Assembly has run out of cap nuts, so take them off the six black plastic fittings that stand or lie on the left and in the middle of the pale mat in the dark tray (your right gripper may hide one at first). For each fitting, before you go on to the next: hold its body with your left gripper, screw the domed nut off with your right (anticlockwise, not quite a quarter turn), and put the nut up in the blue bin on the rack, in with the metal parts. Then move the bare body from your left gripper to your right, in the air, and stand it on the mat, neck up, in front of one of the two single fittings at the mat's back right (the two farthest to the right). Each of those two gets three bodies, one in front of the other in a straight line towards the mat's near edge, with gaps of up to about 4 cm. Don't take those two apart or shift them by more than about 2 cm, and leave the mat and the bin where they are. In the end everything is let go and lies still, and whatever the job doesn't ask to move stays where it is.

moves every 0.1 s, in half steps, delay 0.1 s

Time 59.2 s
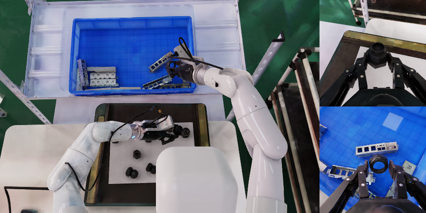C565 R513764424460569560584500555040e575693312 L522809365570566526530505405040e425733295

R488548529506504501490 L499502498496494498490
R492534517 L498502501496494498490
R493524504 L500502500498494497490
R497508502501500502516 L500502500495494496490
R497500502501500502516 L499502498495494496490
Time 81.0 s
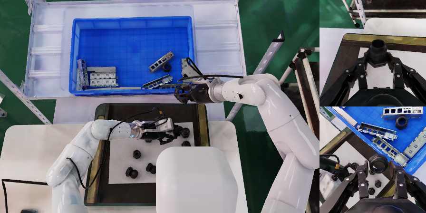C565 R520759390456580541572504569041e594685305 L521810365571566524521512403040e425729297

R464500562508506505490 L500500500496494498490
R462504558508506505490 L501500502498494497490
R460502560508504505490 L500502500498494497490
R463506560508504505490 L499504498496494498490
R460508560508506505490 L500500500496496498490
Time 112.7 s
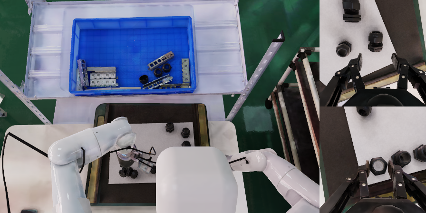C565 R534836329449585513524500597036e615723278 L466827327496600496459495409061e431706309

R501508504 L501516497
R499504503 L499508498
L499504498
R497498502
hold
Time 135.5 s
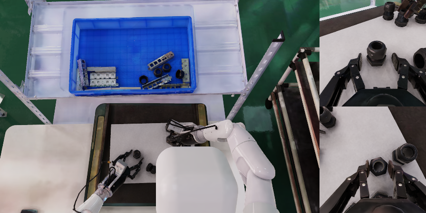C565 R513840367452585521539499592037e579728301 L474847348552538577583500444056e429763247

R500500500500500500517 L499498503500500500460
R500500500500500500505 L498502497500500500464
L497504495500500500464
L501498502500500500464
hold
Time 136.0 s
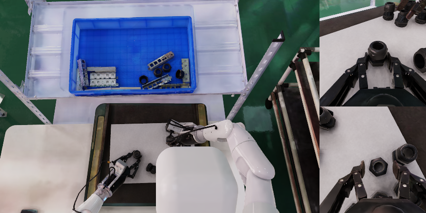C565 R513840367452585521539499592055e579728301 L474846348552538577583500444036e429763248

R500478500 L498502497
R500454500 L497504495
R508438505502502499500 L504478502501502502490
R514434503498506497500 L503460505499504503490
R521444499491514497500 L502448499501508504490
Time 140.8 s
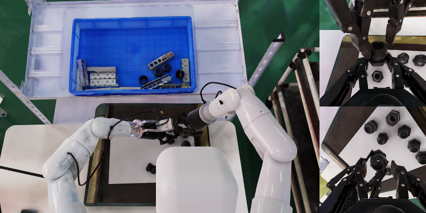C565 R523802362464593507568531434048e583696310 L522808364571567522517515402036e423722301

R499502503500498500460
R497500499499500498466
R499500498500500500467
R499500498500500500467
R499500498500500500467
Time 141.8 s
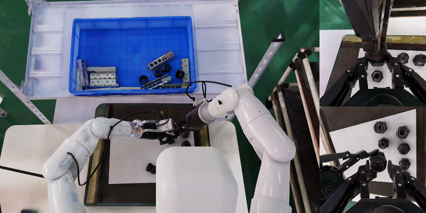C565 R524802363465594507593535494035e583696310 L522808364571567522516515402036e423722301

R501500497536404493490
R502500499537406490490
R502502499537406490490
R503500498521448496490
R505500497504490499490
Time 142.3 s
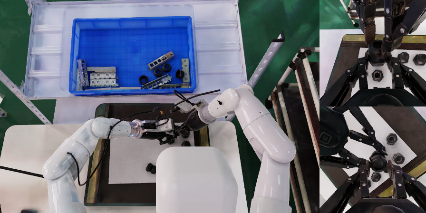C565 R523802364465593509563516576035e583697310 L521808364571567522517515402036e423722301

R508492497 L504498499
R511484498
R508488497
R503494498 L496502501
L496502501
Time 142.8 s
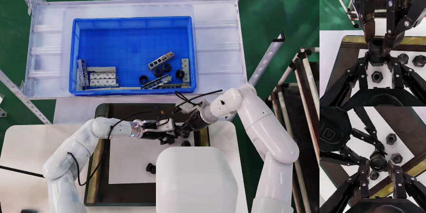C565 R524800364465593509561515578035e585696309 L522808364571567522516514402036e424722301

L497502502
L497502502
L497502502
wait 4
R509482499
R515462497
R514446510503504501490
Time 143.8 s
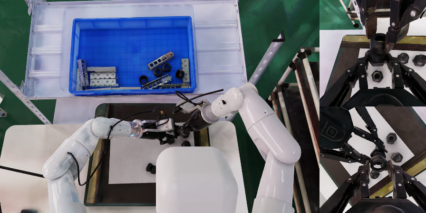C565 R525797363466594508561515578035e586695309 L522808364571567522517515402036e423722301

R506438524507508503490
R500436533509508503490
R496440538511508502490
R495440539511510502490
R494440542512510504490
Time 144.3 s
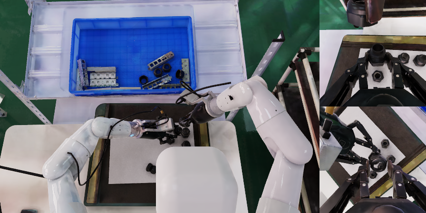C565 R526782368465592516566513574035e590687307 L522808364571567522517515403036e423722301

R495438544512508504490
R496440541511510502490
R495440544511510502490 L501500497499498498490
R492442546514508503490 L500500500498496497490
R489448553514510503490 L497504502496492498490
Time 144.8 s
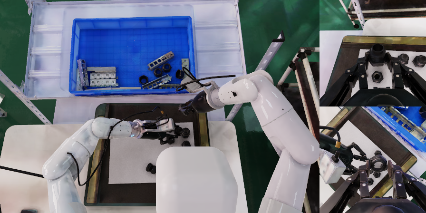C565 R525769376464590525571509570035e591681306 L522808364571566522517515402036e423722301

R487452556514510503490 L497504502496492498490
R487464564512510504490 L499502498496494498490
R484472568512510504490 L497504499495494496490
R481484570511510502490 L497502499495494496490
R478492569511508502490 L497504499495492496490
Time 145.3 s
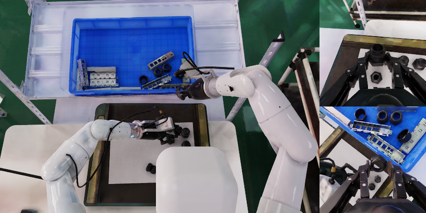C565 R522759392465585539578504562035e586678308 L522808364572565524523511403036e422723300

R479502566509508503490 L500502500496492498490
R482506567508508502490 L499504498496494498490
R481514565510508501490 L497502499498494497490
R478520562511508502490 L498502501495492496490
R485538550508506502490 L499502498495494496490
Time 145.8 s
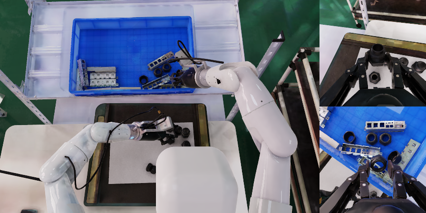C565 R517760408466581548583501556035e576681311 L522808365572564526528507404036e421723298

R489550545508506502490 L500502500495494496490
R491550534506506501490 L498502501495492496490
R494546528506504501490 L497500502495492496490
R495530518 L497502499496494498490
R500524507 L499504498496494498490
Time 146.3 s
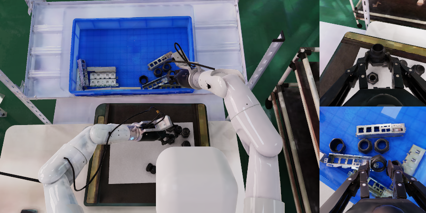C565 R514772417467578554585500552035e572690313 L522808365572563528533503406036e420724297

R499508506502500499521 L499502498497494495490
R499502506502500499521 L497504499495492496490
R503478493500500500517 L498504501495492496490
R508458483497500499505 L500502500496494498490
R515444476496498501500 L497502499496494498490
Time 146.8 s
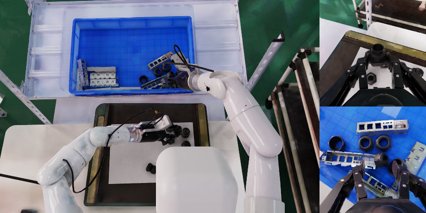C565 R514772415467578553585500552053e573690312 L522809365573562529539499408036e419725296

R514444467494498502500 L497502499498494497490
R520456454494498502500 L497502502495492496490
R520466444493498500500 L499502498495492496490
R527484439491498501500 L500500500495494496490
R524490439491498501500 L498504497495494496490
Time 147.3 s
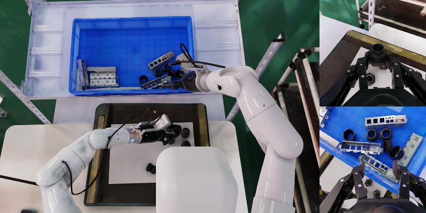C565 R518761403465581547584505554054e582682310 L522809365573561532543495410036e418726295

R526502438491498501500 L497504499495492496490
R521506441491496501500 L499502498495492496490
R519522442489498502500 L497502499496494498490
R516530444489498502500 L497504499496494498490
R510544450488498503500 L497502499496494498490
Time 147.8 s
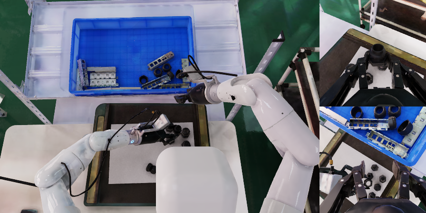C565 R523764387463585538583511555054e593681305 L521809365572560533548490413036e417726294

R508552457488498503500 L499504498495494496490
R504558462489496502500 L499504498495494496490
R501558466489498502500 L498502501495492496490
R501558468489498502500 L498500501496492498490
R501560468489498502500 L497502499496494498490
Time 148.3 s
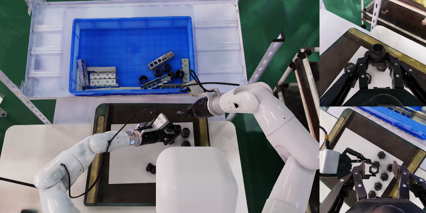C565 R525778375460588527581519556054e597688304 L521809366572560535552486416036e416727294

R500562471489498502500
R498560475491498501500
R496536486
R490530495
R488534500501500502500
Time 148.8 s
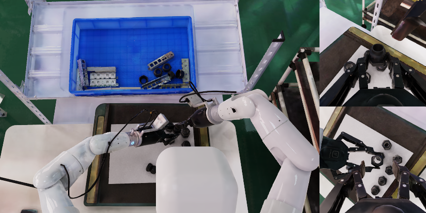C565 R524792368459589520580524555054e596695304 L521809366572560536554485417036e416726293

R492540498
R494528502498500501500
R493520504
R492516503
R491516504
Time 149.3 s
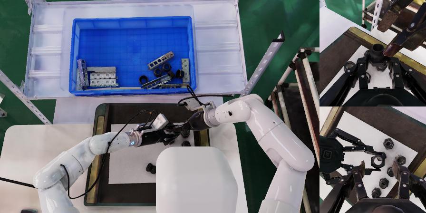C565 R523799367458589519580526555054e595699304 L521809366572560536554484417036e416727293

R494514506
R496514505
R497514507
R496514505
R496508505
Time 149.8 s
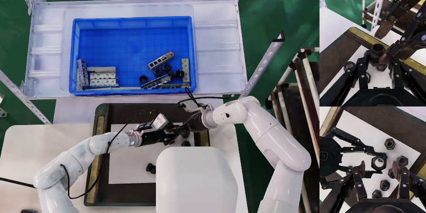C565 R521803367458589519580526554054e594701304 L521809366572560536554484417036e416727293

R499502506
R500500507
R500500507
R499500506
R498500504
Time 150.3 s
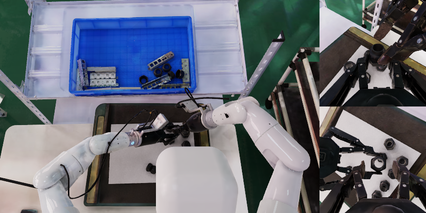C565 R521803367458589519580526554054e594702305 L521809366572560536554484417036e416727293

hold
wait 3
R498502501
R498506501502498499500
R499506503
R498504501
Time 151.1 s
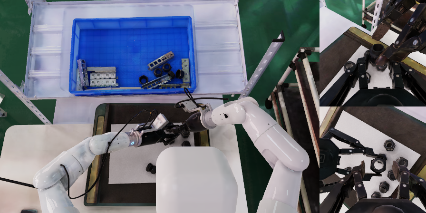C565 R521804368459589519579525555054e593702305 L521809366572560536554484417036e416727293

R498502501500500500460
R500500500499500498460
R501500502499500498460
R502500499500500500471
R502500499500500500471
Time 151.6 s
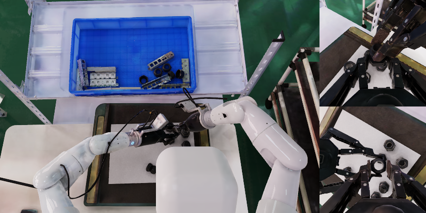C565 R520804368459589519579525556030e592702305 L521809366572559536554484417036e416727293

R502500499500500500471
L500500500500500500526
L499500498500500500526
L488494493500500500523
L477490486500500500508
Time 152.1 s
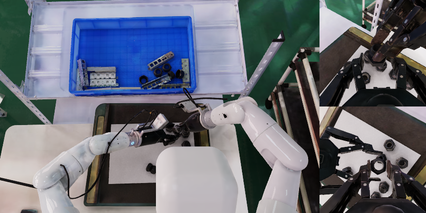C565 R520804368459589519579525556030e593702305 L521809365572559536554484417057e415726293

R499502498500498500490 L457484478
R497506495503494501490 L446480473502502503500
R493510490504490499490 L447490470504512509500
R495512489506488498490 L453500469505520516500
R495514489507484500490 L464506471505524518500
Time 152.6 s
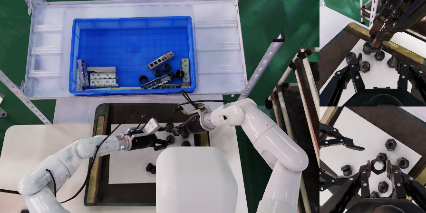C565 R520806366458589519576523560030e594704304 L511806358572562532549488414061e407722289

R495518484509482499490 L470512472505528523500
R491518482510482501490 L477516472506530524500
R490518481512476500490 L481514474508532523500
R494522480511478498490 L480514473507532522500
R491520482512478500490 L479514471507530522500
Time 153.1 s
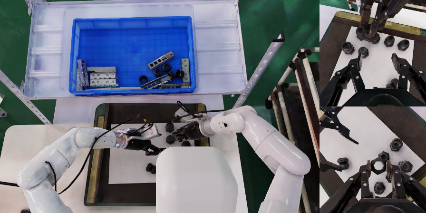C565 R518811362456588518564516576030e596707302 L504810351565574518527500404061e409715294

R490522481512476500490 L479516471505530523500
R491522479509478499490 L479516471505532523500
R490522481510478501490 L480514473507530522500
R490524481512478500490 L480514473508530523500
R491530479510480501490 L479516471508532523500
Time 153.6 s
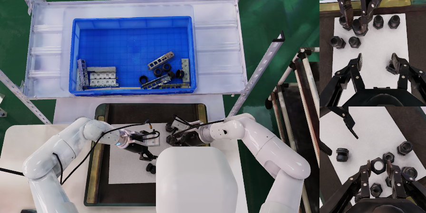C565 R516816357453587517547508588030e598712300 L498814344554584508503508400061e414709300

R491532482510480501490 L481514472507532522500
R496540486507484500490 L479516471505532523500
R493542490506486498490 L479516471505532523500
R491544494503494501490 L479516471507532522500
R491546497503496501490 L478516469508532523500
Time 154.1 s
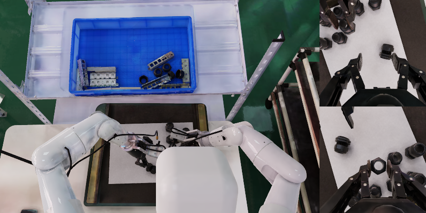C565 R515826352451586516530500595030e597719297 L492819336535594500471511405061e422704306

R496544498 L481522474506526520500
R494536499 L488524482505520516500
R495526503 L488524486505516511500
R495518503 L496520491503510505500e507516500
R494512502 L499518496
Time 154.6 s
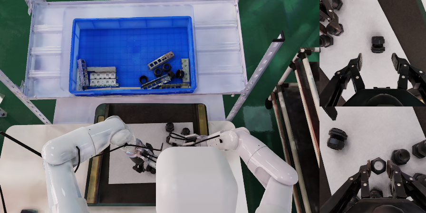C565 R514836352451586516529499596030e594725296 L488824332522598500453510412061e428702309

R494510502 L500518493501500502500
R496508501 L498518497
R495506503 L499516498
R497508502 L499518498503500501500
R496506501 L499514498
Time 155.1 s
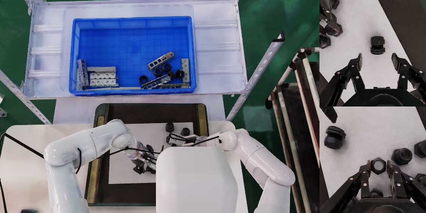C565 R514839352451586516529499596030e593727296 L488828331521598501453511413061e428705308

R496502501 L498508494
R495500503 L497504499
R495498503
R496498501
R496498501
